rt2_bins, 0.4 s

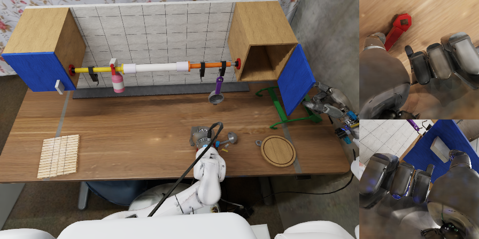R 443 -438 316, 8 100 0, -100 8 0, 38, tips -48 -141 241, -45 -189 241, -19 -147 138, 2 -149 134, 22 -156 126. L 418 -150 30, 1 6 -100, 95 32 2, 41, tips -75 143 227, -75 196 227, -35 155 128, -17 158 123, 1 165 116. Camera 19 -17 903, 52 -2 -85, -5 -100 0

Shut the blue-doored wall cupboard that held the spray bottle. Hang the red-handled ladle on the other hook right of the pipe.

0 129 139 128 128 128 128 154 128 128 128 128 128 128 128 128 128 128 128 128 128 128 128 128 129 118 128 128 128 140 128 128 128 128 128 128 128 128 128 128 128 128 128 128 128
